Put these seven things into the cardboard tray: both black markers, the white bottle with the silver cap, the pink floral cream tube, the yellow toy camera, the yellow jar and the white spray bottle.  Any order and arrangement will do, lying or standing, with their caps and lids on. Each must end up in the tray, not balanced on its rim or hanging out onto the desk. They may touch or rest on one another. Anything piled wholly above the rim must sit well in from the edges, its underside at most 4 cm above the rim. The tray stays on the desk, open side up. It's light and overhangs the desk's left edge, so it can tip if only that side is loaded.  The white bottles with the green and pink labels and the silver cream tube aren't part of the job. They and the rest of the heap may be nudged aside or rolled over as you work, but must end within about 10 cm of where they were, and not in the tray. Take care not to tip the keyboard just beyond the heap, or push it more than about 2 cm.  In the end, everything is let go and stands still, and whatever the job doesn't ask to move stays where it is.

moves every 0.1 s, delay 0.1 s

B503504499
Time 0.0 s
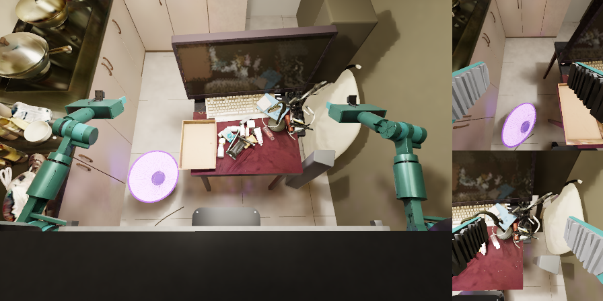C569 R613686374499569573600501500080e616634249 L387681377502565576600499498080e382634250 E500569

L499497502 B505509500
L499497502 B507513500
L499498502 B509516500
L500498501 B509517500
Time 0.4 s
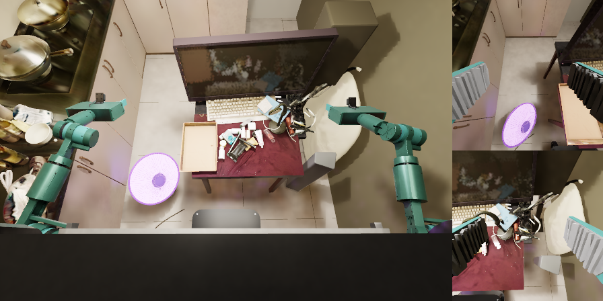C568 R612686374499569573600501500080e615634249 L386681378502565576600499498080e382634250 E500568

B509517500
B509517500
B510517500
B510517500
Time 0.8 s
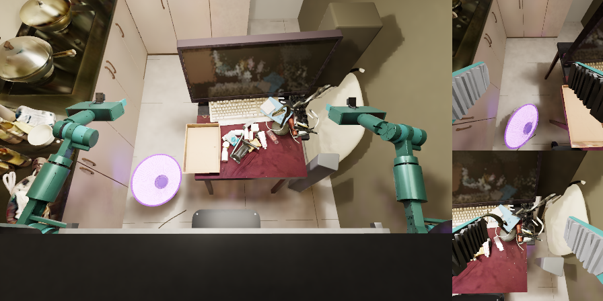C569 R613690371501569573600501498080e615638245 L387684378503565576600499497080e381638250 E500568

B510517500
B510517500
B509517500
B509517500
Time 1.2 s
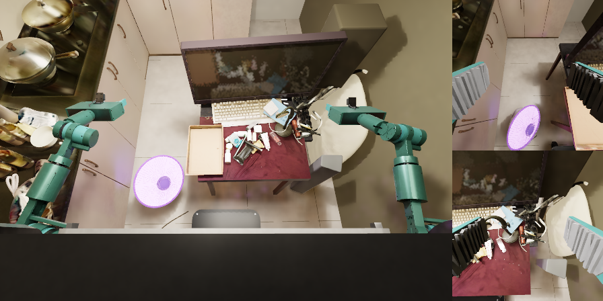C568 R609689376499569573600501501080e613637250 L382683378501565576600499499080e379637250 E500568

B509517500
B510517500
B510517500
B510517500
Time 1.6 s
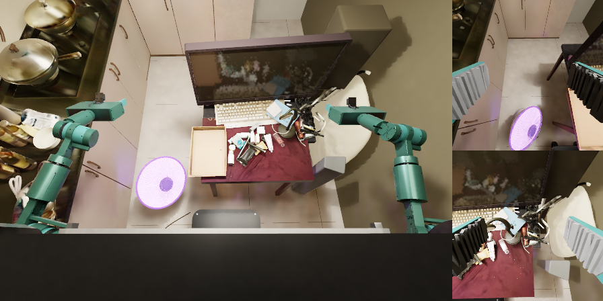C568 R615688375499569573600501501080e620636250 L389682377501565576600499499080e386636249 E500568

B509516500
B509516500
B509516500
B510517500
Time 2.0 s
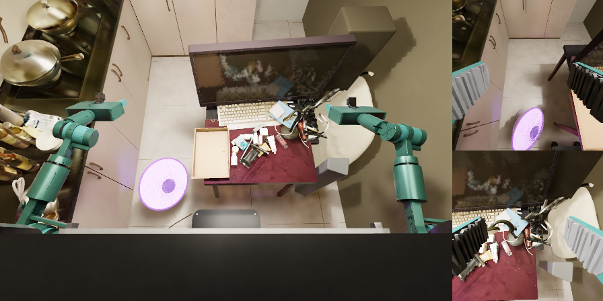C568 R615688373500569573600501500080e617636248 L388682379502565576600499498080e383635251 E500568

B510517500
B510517500
B509517500
B509517500
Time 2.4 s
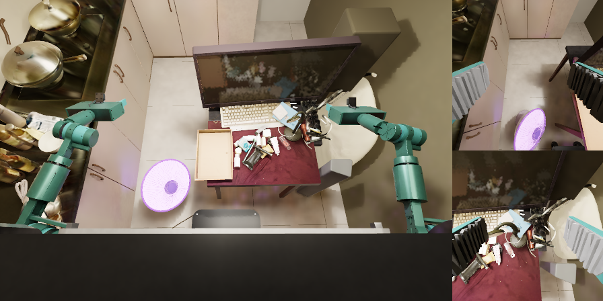C568 R616694375499569573600501500080e620642250 L390688379502565576600499499080e386641251 E500568

B509517500
B510517500
B510517500
B510517500
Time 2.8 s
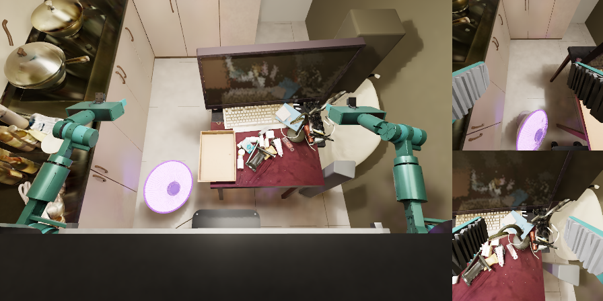C568 R615689373499569573600501500080e618637248 L388683378502565576600499498080e384636250 E500568

B509517500
B509517500
B509517500
B510517500
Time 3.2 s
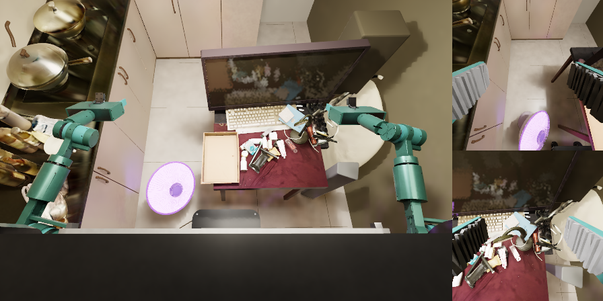C568 R613688373500569573600501499080e616636247 L387682378503565576600499497080e382636250 E500568

B510517500
B510517500
B509517500
B509517500
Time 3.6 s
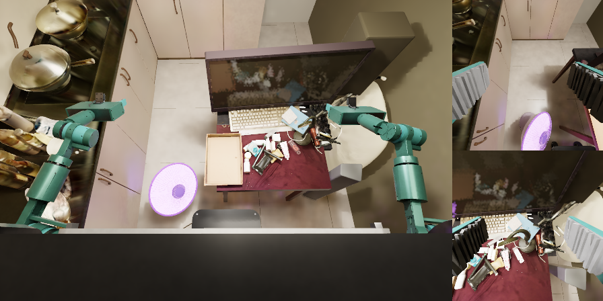C568 R612690373499569573600501500080e616638247 L386684377502565576600499498080e382637249 E500568

B509517500
B510516500
B510516500
B510517500
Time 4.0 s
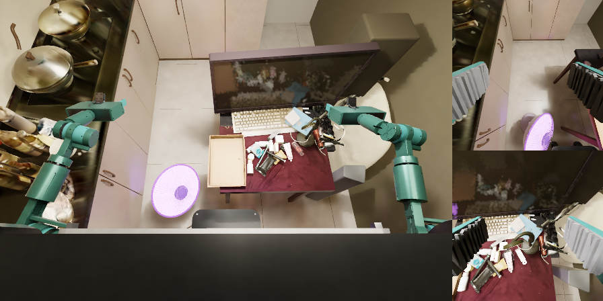C568 R613688373499569573600501500080e616637247 L387683377502565576600499498080e382636249 E500568

B509517500
B509517500
B509517500
B510517500
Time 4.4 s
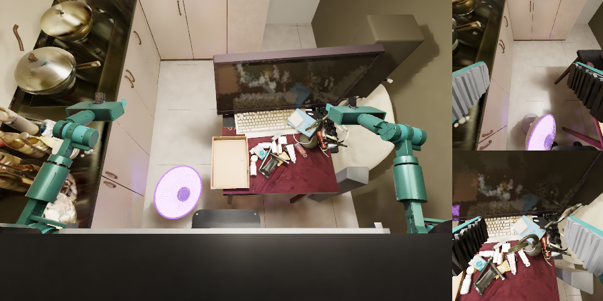C568 R610692378498569573600501501080e614640253 L383686380501565576600499499080e381639252 E500568

B510517500
B510517500
B510517500
B509517500
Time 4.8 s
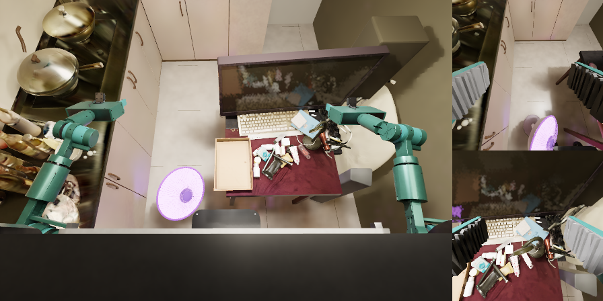C568 R613684375499569573600501500080e616632249 L387678379502565576600499498080e382632251 E500568

B509517500
B509517500
B509517500
B510517500
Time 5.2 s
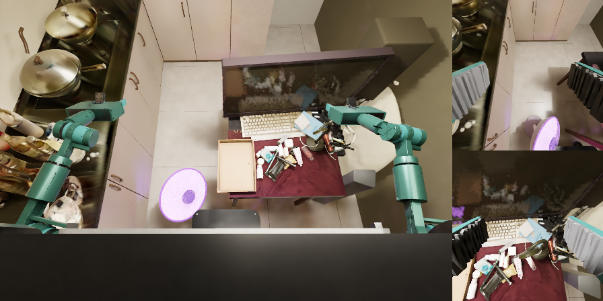C569 R617691372499569573600501501080e622639247 L391685375501565576600499499080e388639247 E500568

B510517500
B510517500
B510517500
B510517500
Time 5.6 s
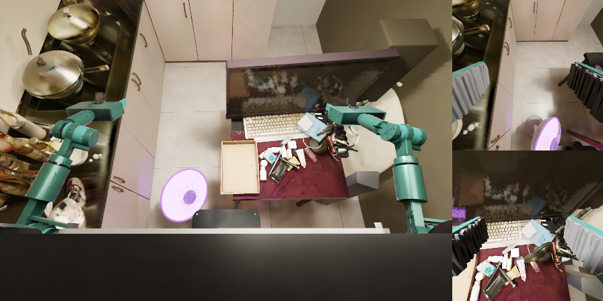C567 R610687376500569573600501500080e613635251 L384681381502565576600499498080e380635253 E500568

B510517500
B507512500
B505508500
hold
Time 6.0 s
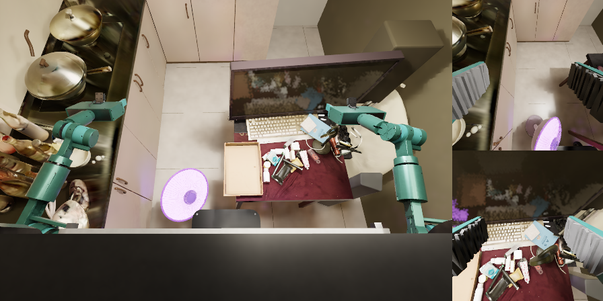C568 R610689375499569573600501500080e613637249 L383683378502565576600499498080e379636250 E500568

hold
hold
R493496497495500500500
R486492494490500500500
R473483490483500500500
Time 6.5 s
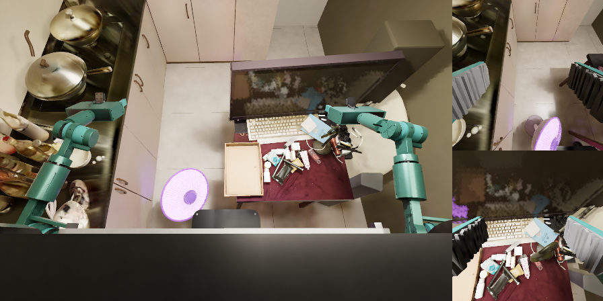C568 R608688373499573569600500501080e611637252 L384683378502565576600499498080e380636250 E500568

R464478484476500500500
R458472483472501500500
R454471482469501500500
R455471484471500500500
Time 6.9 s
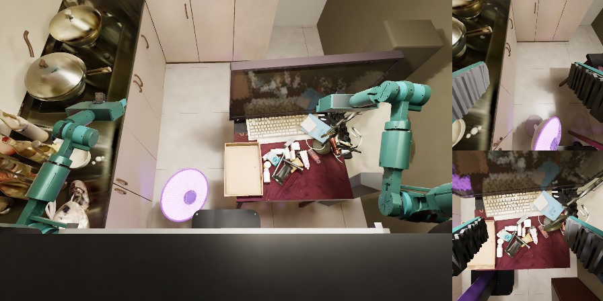C568 R593679365500593537600500499080e599633272 L384683378502565576600499498080e380636250 E500568

R459472485473500500500
R470479489480500500500
R479484494488500500500
R490493496494500500500
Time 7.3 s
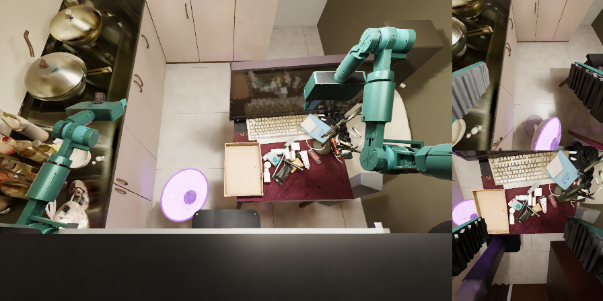C568 R577669359500600501600500499080e587622295 L383683378502565576600499498080e379636250 E500568

R497498499
hold
hold
R500507500e500507500 L500507500e500507500
R500514500e500514500 L500514500e500514500
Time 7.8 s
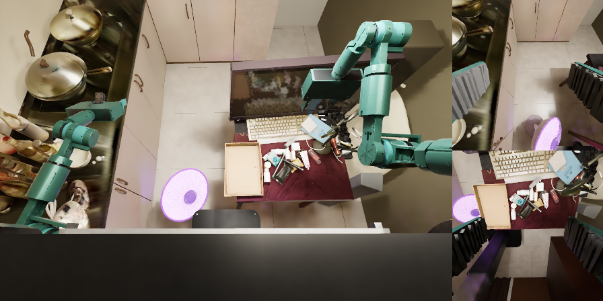C568 R576669359500600500600500499080e586621297 L384683378502565576600499498080e380637250 E500568

R500518500e500518500 L500518501e500518500
R500518500e500518500 L500518500e500518500
R500518500e500518500 L500518500e500518500
R500518500e500518500 L500518500e500518500
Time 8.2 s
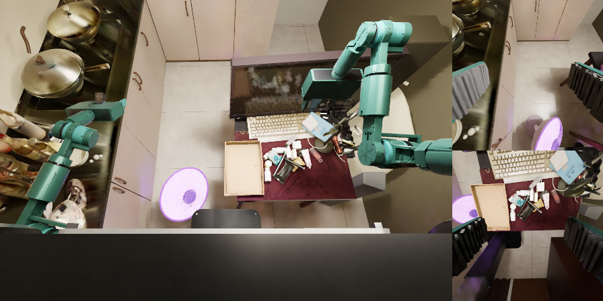C568 R583670363500600500600500499080e593622301 L391685383502565576600499498080e386638255 E500568

R500518500e500518500 L500518500e500518500
R500518500e500518500 L500518500e500518500
R500518500e500518500 L500519500e500518500
R500518500e500518500 L500518500e500518500
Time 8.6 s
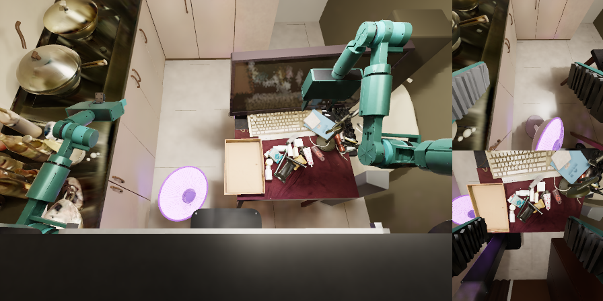C568 R583665357500600500600500499080e592617295 L390679378502565576600499498080e385633250 E500568

R500518500e500518500 L500518500e500518500
R500518500e500518500 L500518500e500518500
R500518500e500518500 L499518500e500518500
R500518500e500518500 L499518500e500518500
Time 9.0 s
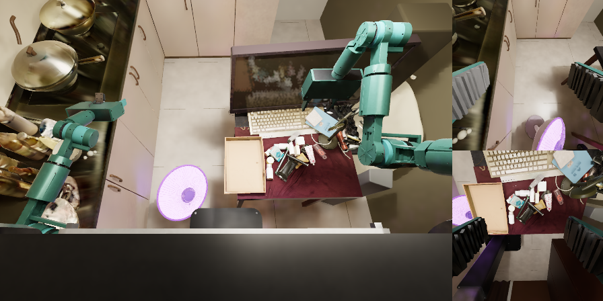C568 R580672355500600500600500499080e590623293 L388686375502565576600499498080e383639247 E500568

R500518500e500518500 L500518500e500518500
R500518500e500518500 L500518500e500518500
R500518500e500518500 L500518500e500518500
R500518500e500518500 L500518500e500518500
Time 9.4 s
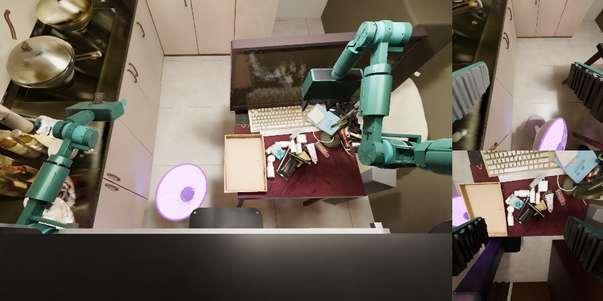C567 R582668362500600500600500500080e592620300 L389682381502565576600499499080e385636253 E500568

R500518500e500518500 L500518500e500518500
R500518500e500518500 L500518500e500518500
R500518500e500518500 L500518500e500518500
R500518500e500518500 L500518500e500518500
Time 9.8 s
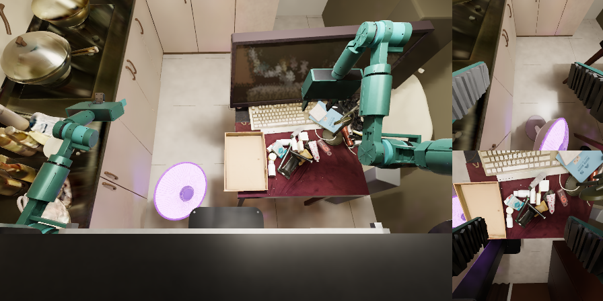C568 R579668364500600500600500499080e588620303 L386682384502565576600499498080e382636256 E500568

R500518500e500518500 L500518500e500518500
R500518500e500518500 L500518500e500518500
R500518500e500518500 L500518500e500518500
R500518500e500518500 L500518500e500518500
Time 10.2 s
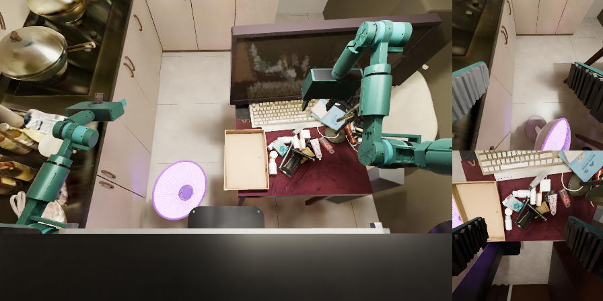C567 R577673363500600500600500501080e587625301 L384688380501565576600499500080e381641252 E500568

R500518500e500519500 L500518500e500518500
R500518500e500518500 L500518500e500518500
R500518500e500518500 L500519500e500518500
R500518500e500518500 L500519500e500518500
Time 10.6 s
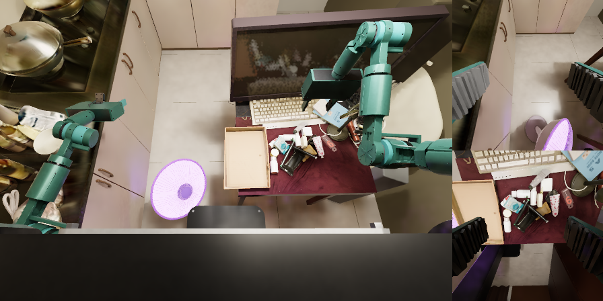C567 R578669362500600500600500500080e588621301 L385683381501565576600499499080e382637253 E500568

R500519500e500519500 L500518500e500518500
R500518500e500518500 L500518500e500518500
R500518500e500518500 L500518500e500518500
R500518500e500518500 L500518500e500518500
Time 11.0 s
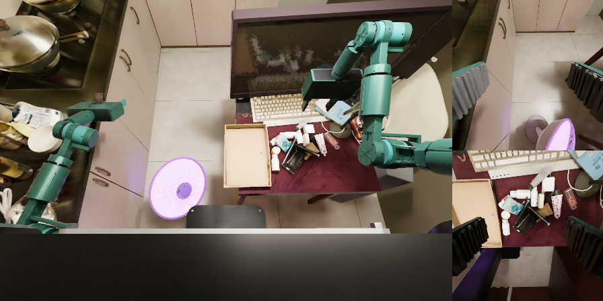C567 R579669360500600500600500499080e588621299 L386684380502565576600499498080e381637252 E500568

R500518500e500518500 L500518500e500518500
R500518500e500518500 L500518500e500518500
R500518500e500518500 L500518500e500518500
R500518500e500518500 L500518500e500518500
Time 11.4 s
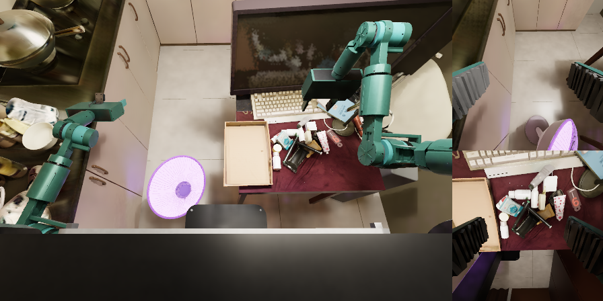C568 R581669359500600500600500500080e591621297 L388684377501565576600499499080e385637249 E500568

R500518500e500518500 L500518500e500518500
R500518500e500518500 L500518500e500518500
R500518500e500519500 L500518500e500518500
R500518500e500518500 L500518500e500518500
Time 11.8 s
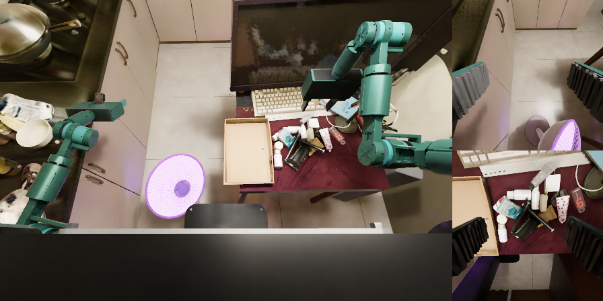C568 R580673356500600500600500499080e589625295 L387688376502565576600499498080e383641248 E500568

R500519500e500518500 L500518500e500518500
R500518500e500518500 L500519500e500518500
R500518500e500518500 L500519500e500518500
R500512500e500512500 L500512500e500512500
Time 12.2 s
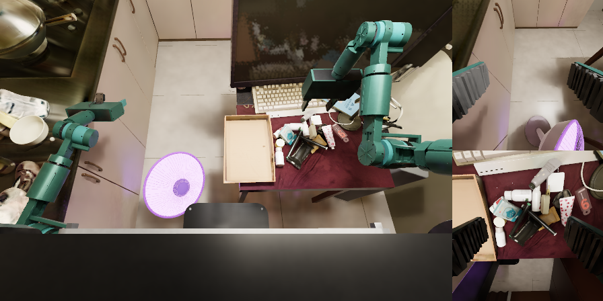C568 R581670359500600500600500500080e591621297 L388685377501565576600499499080e385637249 E500568

R500506500e500506500 L500506500e500506500
R500503500e500504500 L500503500e500504500
R500503500e500504501 L500503500e499505500
R500503500e500505501 L500503500e499506500
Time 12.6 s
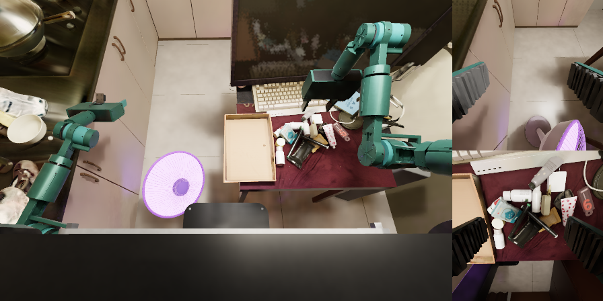C568 R583669355500600499600500499080e593620293 L391684376502565576600499498080e386636248 E500568

R500504500e500504500 L500503500e500505500
R500503500e500503500 L500503500e500504500
R500503500e500504501 L500503500e500505500
R500503500e500505501 L500503500e500506500
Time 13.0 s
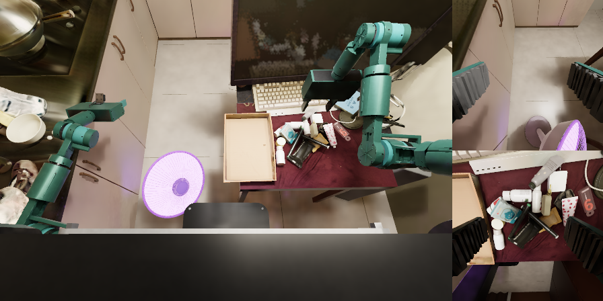C568 R583669354500600499600500499080e593620293 L390683376502565576600499498080e385636248 E500568

R500503500e499504500 L500503500e500504500
R500502500e499503500 L500503500e500503500
R500503500e500504501 L500503500e500504500
R500503500e500505501 L500503500e499505500
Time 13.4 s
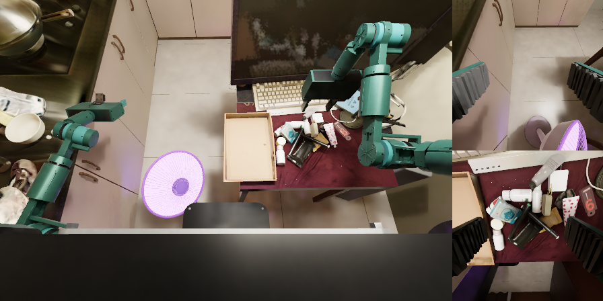C568 R579670359500600500600500500080e589622297 L385685377501565576600499499080e382638249 E500568

R500503500e500506501 L500503500e499506500
R500504500e500505501 L500504500e500505500
R500503500e500503500 L500503500e500504500
R500503500e499504501 L500503499e500505500
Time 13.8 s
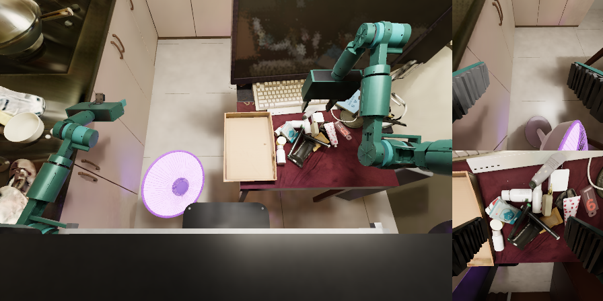C568 R579670359500600500600500500080e589622297 L385685377501565576600499499080e382638249 E500568

R500503500e499505501 L500503500e500506500
R500504500e500504500 L500504500e500504500
R500503500e500503500 L500503500e500503500
Re500503501 Le500503500
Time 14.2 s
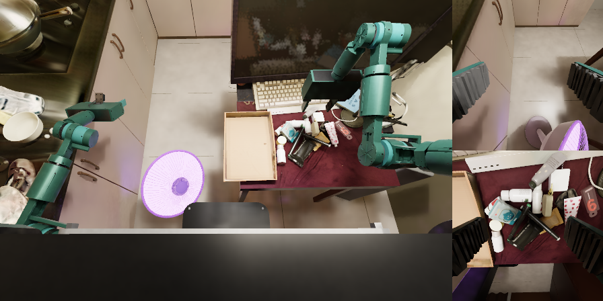C568 R581667358500600500600500499080e590618296 L388681378502565576600499498080e384634250 E500568

Re500503501 Le499503500
Re500503501 Le500503500
Re500503501 Le500503500
Re499503501 Le499503500
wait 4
R497504495500500501461
R494507490500500503461
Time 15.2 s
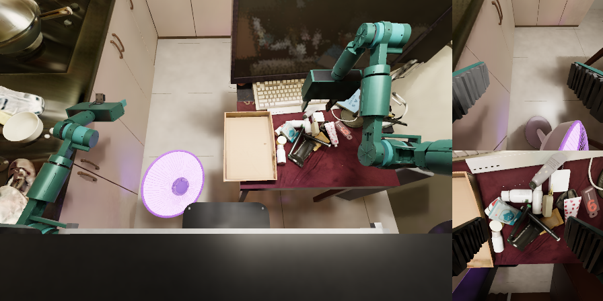C568 R581667358500600500600500499076e590619295 L388682378502565576600499498080e384634250 E500568

R488513479500501505471
R483517471500501506482
R479522463499500507493
R478525459500501508500
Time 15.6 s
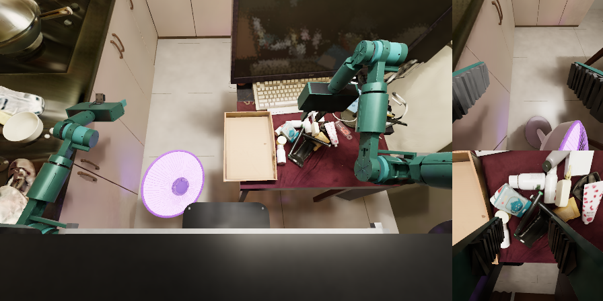C568 R575673348492600500600508499045e589624285 L388682378502565576600499498080e384634250 E500568

R477526458500501509500
R476525458499501509500
R479523462499501508500
R481520466500501507500e505510461
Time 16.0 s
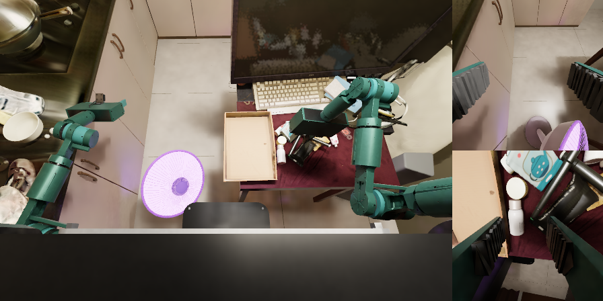C568 R564684330478598500598522497043e586631266 L388682378502565576600499498080e384634250 E500568

R487514475500500505500e510507473
R492510483
R497505493
R499502497
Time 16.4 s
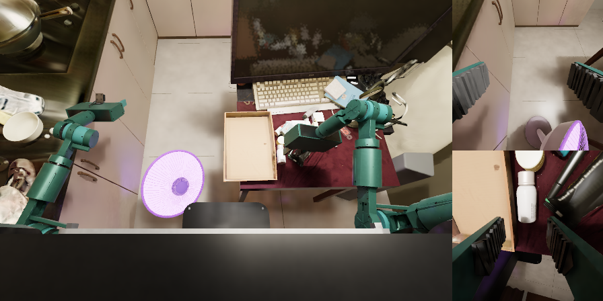C568 R560688322474597500596526497043e587632257 L388682378502565576600499498080e384634250 E500568

hold
hold
R500504500
R500506499
R499510499500500501500
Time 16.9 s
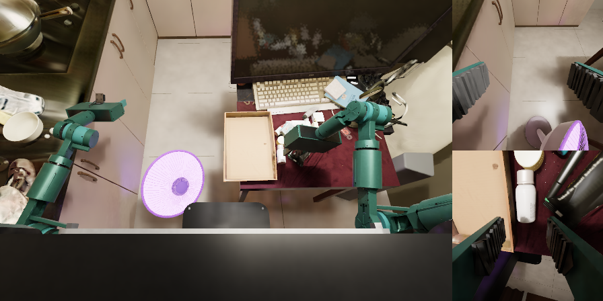C568 R560689322474597500597526496043e588633256 L388682378502565576600499498080e384634250 E500568

R498515499e511503497
R496518499e511503498
R496519500
R495519500
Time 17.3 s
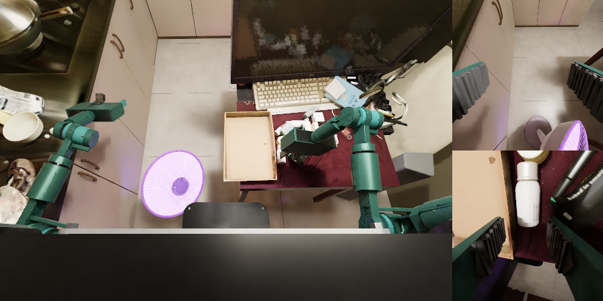C568 R558695322472596500596528496043e590633255 L388682378502565576600499498080e384634250 E500568

R495520499
R496518499
R496516500e507502501
R497511501e508502502
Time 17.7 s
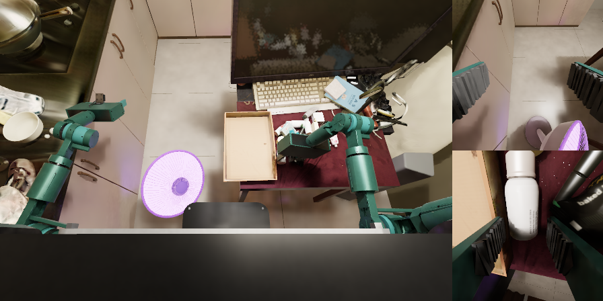C568 R555703322472596500596528496043e590633254 L388682378502565576600499498080e384634250 E500568

R499506500
R499503500500500500495
R500502500500500500495
R500502500500500500490
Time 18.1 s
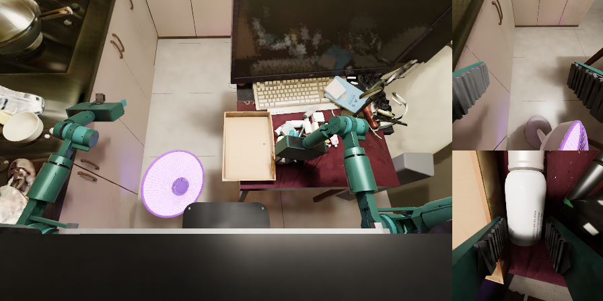C568 R555705321472596500596528497040e591633254 L388682378502565576600499498080e384634250 E500568

R500501500500500500490
R500500500500500500490
R500501500500500500495
R500501500500500500495
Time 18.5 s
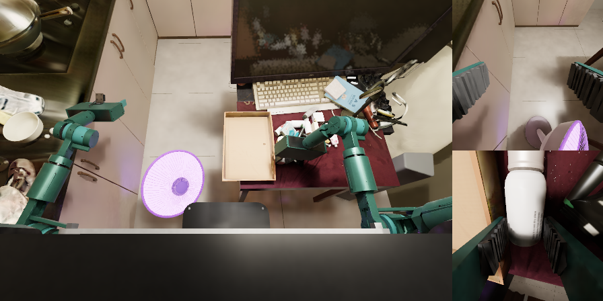C568 R555705321472596500596528496037e591633254 L388682378502565576600499498080e384634250 E500568

R500493500500500500495
R500486500500500500505
R499477501
R498470502
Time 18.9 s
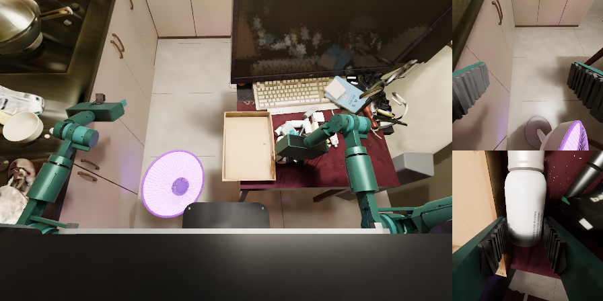C568 R556699321473596500596527496037e590633256 L388682378502565576600499498080e384634250 E500568

R487473509500499497500
R476479515500499494500
R464488522501499492500e479489533
R458497526501499491500e476484538
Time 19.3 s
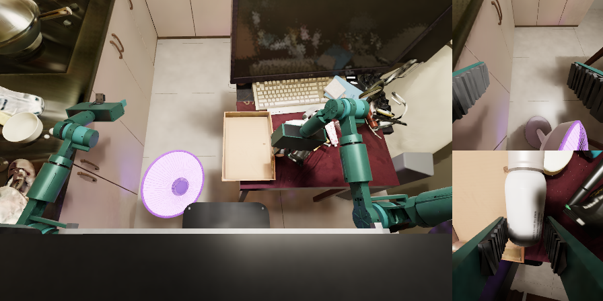C568 R547691327481598500598519497037e583629264 L388682378502565576600499498080e384634250 E500568

R456499528500498490500
R455498529500498490500
R460503526501498492500
R466510522501499493500e479471538
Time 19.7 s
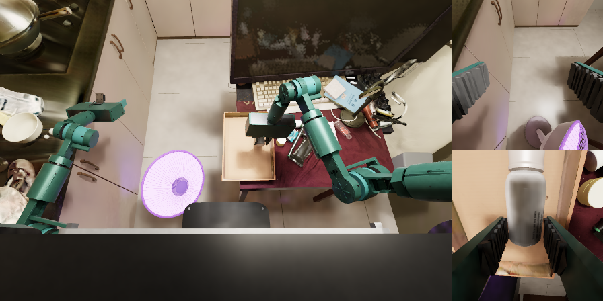C568 R532692337494600499600506499037e572621278 L388682378502565576600499498080e384634250 E500568

R479520513500499495500e493480531
R491526508
R497524503
R500518501
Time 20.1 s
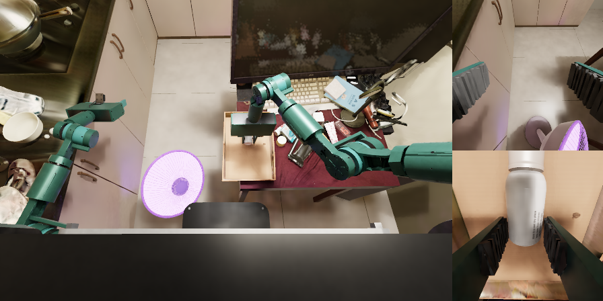C568 R523702340499600498600501501037e567613289 L388682378502565576600499498080e384634250 E500568

R500509501501500500514
R500504500500500500511
R500502500500500500505e506500507
Re506500506
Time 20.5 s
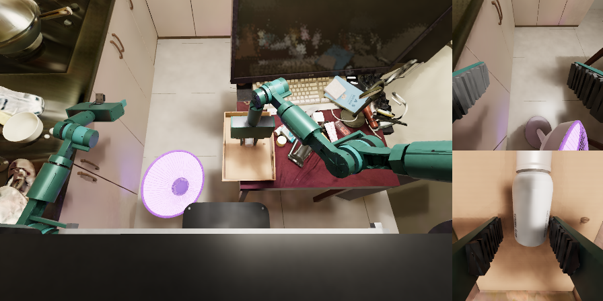C568 R523704341499600499600501500048e567612289 L388682378502565576600499498080e384634250 E500568

hold
hold
hold
hold
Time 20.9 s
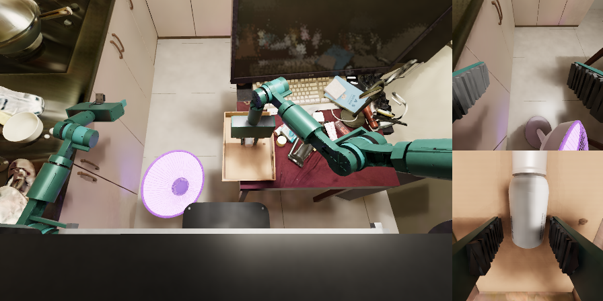C568 R523704341499600499600501500048e568613290 L388682378502565576600499498080e384634250 E500568

R500493500
R500486500
R505477501
R510471500500502500500
